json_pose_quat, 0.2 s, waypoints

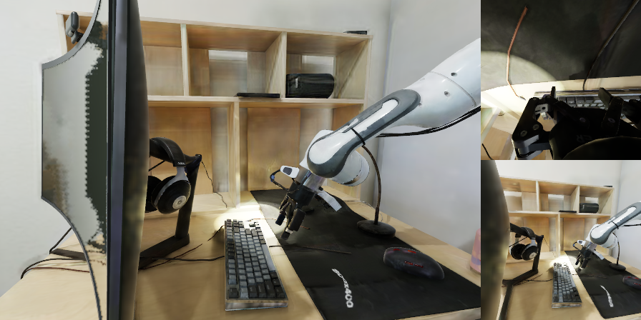R 620 179 39, 6 42 -90, -99 16 1, 88. Camera 18 407 375, 97 -16 -16, -16 -99 0
{"arm": {"position": [0.620, 0.179, 0.039], "rotation": [0.164, -0.633, 0.742, 0.145], "gripper": 0.088}}

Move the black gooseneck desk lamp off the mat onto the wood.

{"arm": {"position": [0.564, 0.148, 0.079], "rotation": [0.161, -0.622, 0.754, 0.135]}}
